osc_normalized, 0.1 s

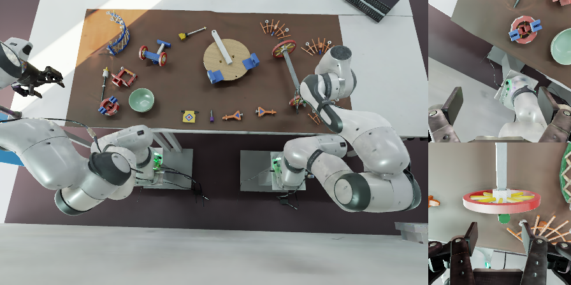R 292 -441 151, 2 -8 -100, 25 -97 8, 57. L 168 651 367, 1 -1 -100, 51 -86 1, 88. Camera -219 11 1142, 25 1 -97, 3 -100 0

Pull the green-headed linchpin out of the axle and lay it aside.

[0.001, -0.006, -0.034, 0.009, 0.005, -0.008, -0.13, 0.000, 0.000, 0.000, 0.000, 0.000, 0.000, -0.99]
